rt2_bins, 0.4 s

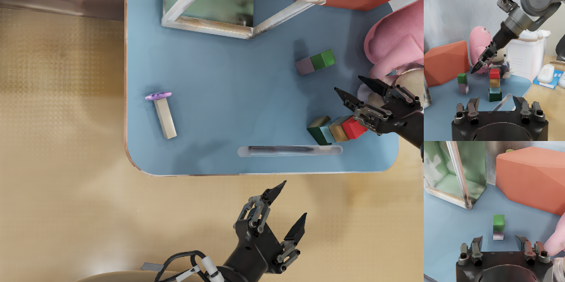R 622 -219 117, 55 37 -74, 56 -83 0, 59. L 401 -95 161, 66 -66 -34, -71 -71 0, 61. Camera 402 280 716, 11 -38 -92, 14 -91 39

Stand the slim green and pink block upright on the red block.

0 135 130 120 126 131 125 99 128 128 128 128 128 128 90
